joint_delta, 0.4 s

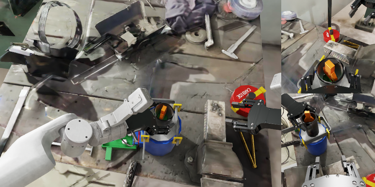R joints 95 65 -81 -98 68 38 50, 463 -115 272, 25 78 -57, 95 -31 0, 48. L joints -83 70 84 -120 -86 24 -5, 452 71 220, 54 -74 -41, -81 -59 0, 70. Camera 169 87 879, 46 7 -89, 16 -99 0

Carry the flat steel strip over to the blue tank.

R500500500500500500500501 L496566495473505502458501
